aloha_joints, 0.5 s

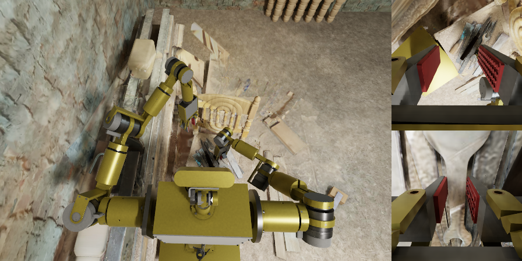R joints -55 106 -146 46 26 -78 20, 480 -122 24, -4 6 -100, -50 86 7, 22. L joints -25 106 140 27 -74 -126 81, 451 66 489, -3 -2 -100, 79 -61 -1, 46. Camera -151 12 1445, 52 2 -86, 3 -100 -1
[-0.430, 1.851, 2.450, 0.470, -1.294, -2.195, 1.413, 0.55, -0.952, 1.844, -2.557, 0.798, 0.450, -1.357, 0.352, 0.27]

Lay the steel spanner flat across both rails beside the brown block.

[-0.426, 1.841, 2.448, 0.487, -1.294, -2.193, 1.406, 0.55, -0.944, 1.817, -2.557, 0.929, 0.461, -1.465, 0.391, 0.00]
